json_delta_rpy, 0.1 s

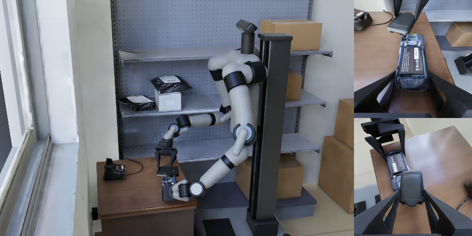R 373 52 70, 18 63 -76, 96 -27 0, 54. L 347 196 13, 5 -84 -54, -100 -6 0, 67. Camera 494 1736 935, -10 -93 -34, -99 11 0

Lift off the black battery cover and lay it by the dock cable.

{"right": {"position": {"x": 1.8, "y": -8.9, "z": -2.2}, "rotation": {"roll": 0.3, "pitch": -0.1, "yaw": -2.0}, "grip": 0.49}, "left": {"grip": 0.29}}
